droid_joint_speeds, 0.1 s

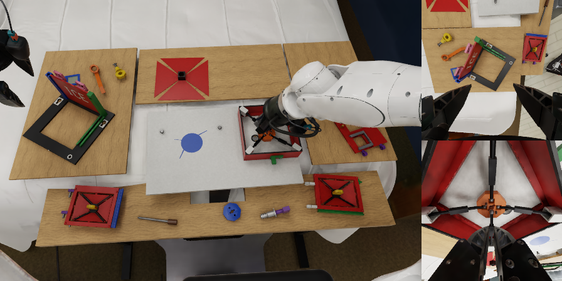R joints 38 -60 -65 -101 -65 -24 -7, 474 -116 76, 27 29 -92, -73 68 0, 7. L joints -45 -56 82 -53 -59 -13 -80, 478 447 249, 0 0 -100, -100 -2 0, 83. Camera 89 34 735, 44 -2 -90, -4 -100 0

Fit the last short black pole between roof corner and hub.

[-0.03, 0.01, 0.02, 0.00, -0.03, 0.13, 0.05, 1.00, 0.00, 0.00, 0.00, 0.00, 0.00, 0.00, 0.00, 0.00]
